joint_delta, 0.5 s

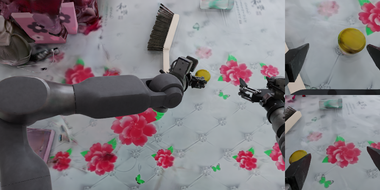R joints -85 7 46 127 95 -20 36, 540 -330 172, 88 5 -47, 6 -100 0, 88. L joints 139 77 -97 -92 -126 12 -40, 610 -137 99, 63 -39 -68, -52 -85 0, 87. Camera 154 2 855, 43 6 -90, 3 -100 -6

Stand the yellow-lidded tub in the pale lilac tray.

L504507492559569575635501
